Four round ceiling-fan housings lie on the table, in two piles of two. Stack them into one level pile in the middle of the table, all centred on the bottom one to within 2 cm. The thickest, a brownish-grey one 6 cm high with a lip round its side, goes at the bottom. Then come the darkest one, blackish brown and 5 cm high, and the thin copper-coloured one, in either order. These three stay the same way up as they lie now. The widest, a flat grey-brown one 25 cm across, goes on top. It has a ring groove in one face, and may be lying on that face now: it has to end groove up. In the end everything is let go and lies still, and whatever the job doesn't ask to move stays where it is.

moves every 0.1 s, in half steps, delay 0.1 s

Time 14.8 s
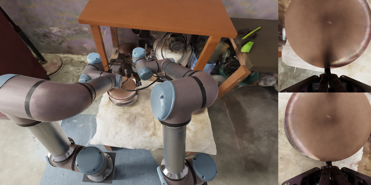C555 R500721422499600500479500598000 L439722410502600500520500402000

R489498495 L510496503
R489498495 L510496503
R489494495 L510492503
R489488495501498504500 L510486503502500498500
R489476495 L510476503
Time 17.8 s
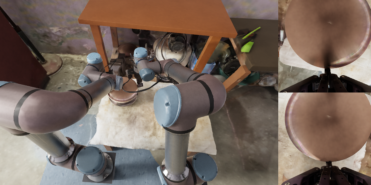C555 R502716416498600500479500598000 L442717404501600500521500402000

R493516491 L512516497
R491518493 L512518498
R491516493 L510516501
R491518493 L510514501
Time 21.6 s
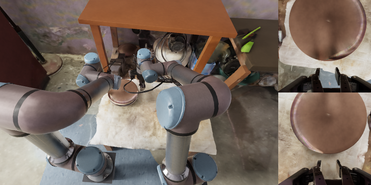C555 R506715413498600500487500599040 L438716405502600500513500401040

R500512466500528500500 L498514534500528500500
R498522470500526500500 L498524533500526500500
R499528474500522500500 L500530528500522500500
R497530478500520500500 L499532524500518500500
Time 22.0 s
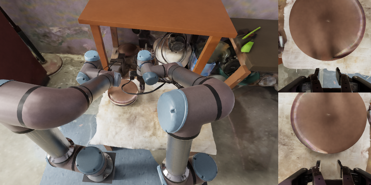C555 R507716409498600500498500600044 L438716408502600500501500400043

R498536486502514514500 L502538516500512486500
R497540490502508528500 L502542512498508472500
R496536497502504530500 L503538506498504470500
R496538499503502540500 L502540504497502460500
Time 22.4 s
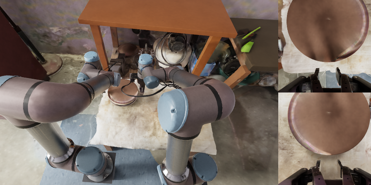C555 R506720407493600500505500600044 L438721411506600500495500400043

R496538501504502544500 L502540502498502456500
R496534501503500540500 L502536502499500460500
R496536501504500544500 L502538502498500456500
R496538501502500546500 L502540502498500452500
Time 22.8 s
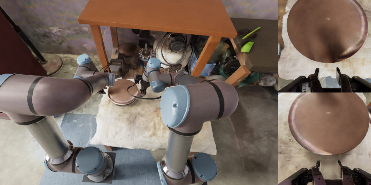C555 R506725407477597501505500600044 L438725411523597498495500400043

R498536500501500542500 L502534502499500458500
R498538500502500544500 L502536502498500456500
R498538500502500546500 L502538502498500454500
R498534500503500542500 L502534502499500460500
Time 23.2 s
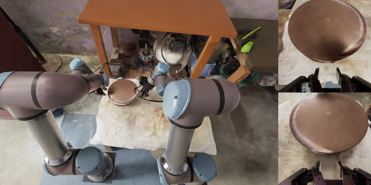C555 R506729407459591502505500600044 L439729411541591497494500400043

R488526502502500530500 L510528501498500470500
R480520503503500520500 L518520502499500480500
R474514501501500510500 L524514501499500490500
R474510501 L526510501
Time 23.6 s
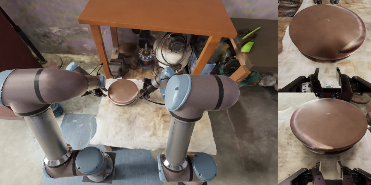C555 R505732407447585503505500600044 L440733411553585497494500400043

R476508501 L524508499
R478504501 L520506497
R482502502 L518506498
R484502502 L514504498
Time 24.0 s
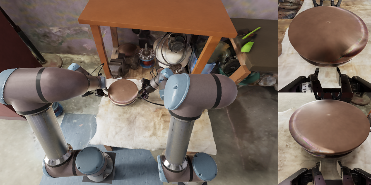C555 R502733407446584503505500600044 L442733411554584497494500400043

R486502502 L512504498
R488502502 L510504497
R490500501 L508502497
R492500501 L508502497
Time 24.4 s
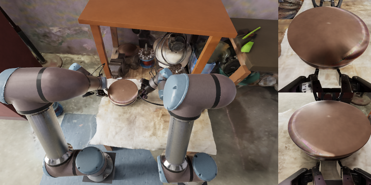C555 R501733407446584503505500600044 L444733411554584497494500400043

R494500501 L508502497
R494500501 L506502499
R494500501 L506500499
R494500501 L506500499500500498500
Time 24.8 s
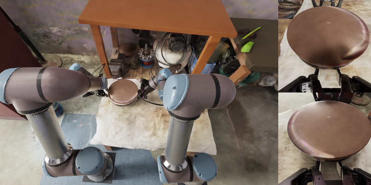C555 R500733407446584503505500600044 L444734411554584497494499400043

R494496501 L506498499
R494494503500500502500 L506496501
R494490503 L506492501
R494484503 L508486501502500498500
R494472503 L506474503
R494462503 L506464503
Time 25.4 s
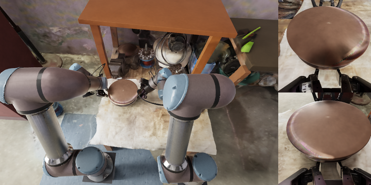C555 R500733407446584503506500600044 L444733411554584496494499400043

R494460503 L506462503
R494466501 L506468503
R494476501 L506478503
R494484501 L506486501
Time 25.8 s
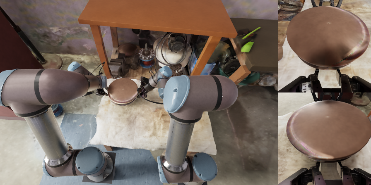C555 R500729407446584503506500600044 L444730411554584497494500400043

R494488501 L506490501
R494492501 L506494501
R494492501 L506494503
R494494501 L506496503
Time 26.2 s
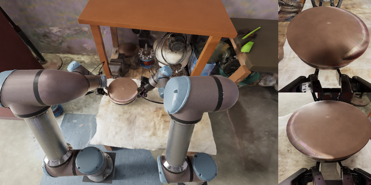C555 R500728407446584503506500600044 L444729411554584497494500400043

R494494501 L506496503
R494494501 L506496501
R494494501 L506496501
R494494501 L506496501
R494494501 L506496501
R494494501 L506496501
R494494501 L506496501
R494494501 L506496501
R505494493502500504500 L516498498500502498500
R514494486502502504500 L526498495500504498500
R521494477502504504500 L535498490500506498500
R529496472500506502500 L543498487500508498500
R530496470500508502500 L544498484500508498500
R532496468500508502500 L546498484502508498500
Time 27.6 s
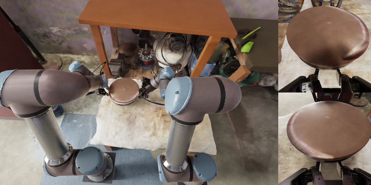C555 R503728405446584504507500600044 L447729410554584496492500400043

R534498467500508502500 L546498484502508498500
R534498467500508502500 L546498484502508498500
R534498467500508502500 L546498484500508498500
R534496467502508502500 L546498484500510498500
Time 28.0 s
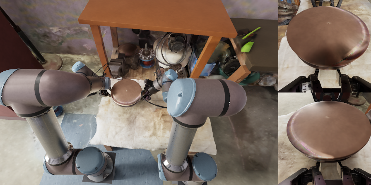C555 R507728401446584506511500599044 L452729408554584494489500401043

R534496467502508502500 L546498484500510498500
R534496467502508500500 L546498484500510498500
R534498467500508500500 L546498484500510498500
R534498467500508500500 L546498484500508498500
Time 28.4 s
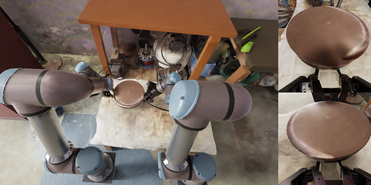C555 R512728397446584508515500599044 L456729406554584492485500401043

R534498467500508500500 L546498484500508498500
R534498467500508502500 L546498484500508498500
R525498475500506502500 L537498487500506498500
R525498475500506502500 L539498487502506498500
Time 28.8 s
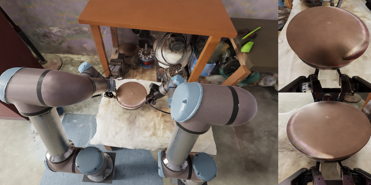C555 R516728393446584510518500598044 L461729404553584490482500402043

R525498475502506502500 L539498487502506498500
R529498472502508502500 L542498485502508498500
R532498470502508502500 L544498484500508498500
R532498470500508502500 L546498484500510498500
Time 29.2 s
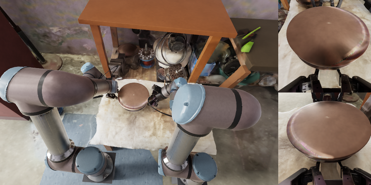C555 R519728390447584511521500598044 L465729402553584489479500402043

R534498469500508502500 L546498482500510498500
R534498469500508500500 L546500482500510498500
R534498467500508500500 L548500482500508498500
R534498467500508500500 L548500482500508498500
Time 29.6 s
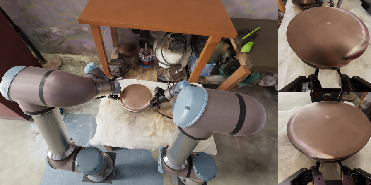C555 R524728387447584513524500597044 L470729400553584487475500403043

R536498467500508500500 L548500482500508498500
R536498467500508502500 L548498482500508498500
R534500467500508502500 L548498482500510498500
R534500467502508502500 L548498482500510500500
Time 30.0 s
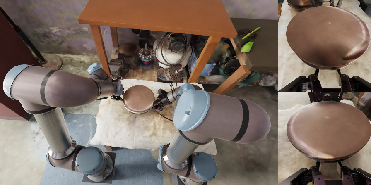C555 R528728383448584515527500596044 L475729398553584485472500404043

R534500467502508502500 L548498482500510500500
R534498467502510502500 L548500480500508500500
R534498467500510502500 L548500480500508500500
R534498467500510500500 L548500480500508498500
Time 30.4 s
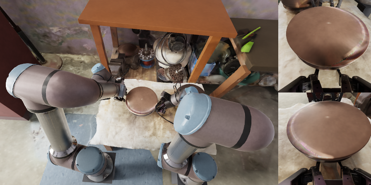C555 R533729379448584517531500595044 L480729396552584483469500405043

R534498467500508500500 L548500480500508498500
R534500467500508500500 L548500480500510498500
R534500467500508500500 L548498480500510498500
R534500467500508502500 L550498480500510498500
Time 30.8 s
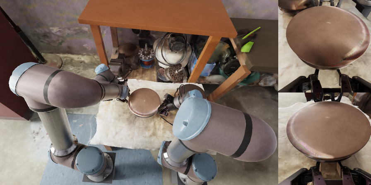C555 R537729375449584519535500594044 L485729394551584481466500406043

R536500467500508502500 L550498480500510498500
R536500467500510502500 L550498480500510498500
R534500467500510502500 L550498480500510498500
R525498475502508502500 L538498485500506498500
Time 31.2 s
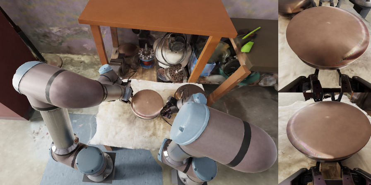C555 R542729371449584521538500593044 L490729392551584479462500408043

R525498475502508500500 L538500485500506498500
R527500474502506500500 L538500483500506498500
R529500472500508500500 L542500483500508500500
R532500470500508500500 L546500480500508500500
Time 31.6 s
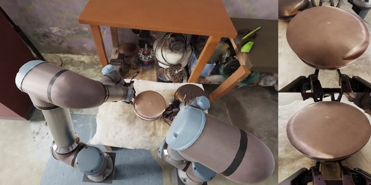C555 R545729368450584523541500591044 L494729391550584478459501409043

R534500467500508502500 L548500480500510500500
R534500467500508502500 L548500480500510500500
R534500467500508502500 L548500478498510498500
R534500467500510502500 L548500480498510498500
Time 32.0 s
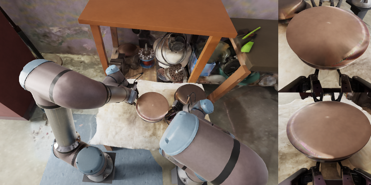C555 R549729364451584524544500590044 L500729388549584476456501410043

R527502474500508500500 L540502483498508498500
R518504482 L531504488
R511512489 L521510491
R505518495 L513516494
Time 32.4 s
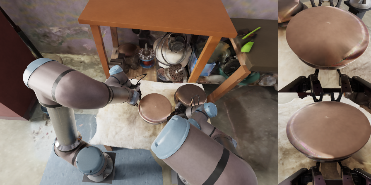C555 R553729361452584526547500588044 L504730387548584474453500412043

R502520498 L510518497
R500518500 L508518497
R498514500 L505516495
R498510500 L505512495
